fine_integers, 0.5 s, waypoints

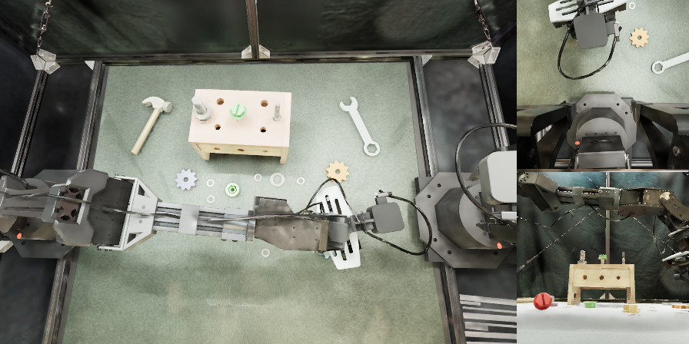R 2 -336 258, 1 20 -98, 100 0 1, 58. L -15 -209 27, 12 -47 -88, 97 24 1, 48. Camera -58 -45 645, 25 5 -97, 2 -100 -5
181,-33555,25827,-21159,-21204,-2215,5752,-1460,-20853,2733,16769,21272,-4172,4797

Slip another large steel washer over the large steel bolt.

187,-33555,25832,-21143,-21199,-2235,5749,-1302,-20383,1029,16829,21444,-3856,4912
